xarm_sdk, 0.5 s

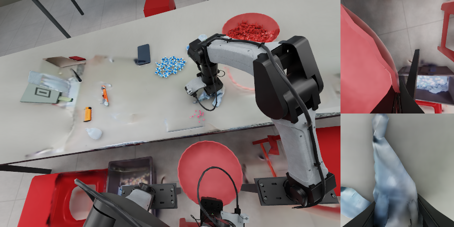R 402 -43 13, 1 -3 -100, 94 34 0, 41. L -36 23 -51, 30 -3 -95, -94 17 -30, 2. Camera 27 36 603, 44 16 -89, -5 -98 -20
right.set_servo_cartesian([402.4, -42.7, 13.3, -179.9, 1.9, 109.9])
right.set_gripper_position(352)
left.set_servo_cartesian([-36.3, 22.7, -50.6, -162.4, 1.3, -100.1])
left.set_gripper_position(17)

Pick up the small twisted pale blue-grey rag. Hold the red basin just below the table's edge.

right.set_servo_cartesian([395.1, -6.5, 16.2, -179.4, 0.4, 110.3])
right.set_gripper_position(317)
left.set_servo_cartesian([19.7, 32.8, -54.3, -160.3, 0.3, -100.5])
left.set_gripper_position(2)
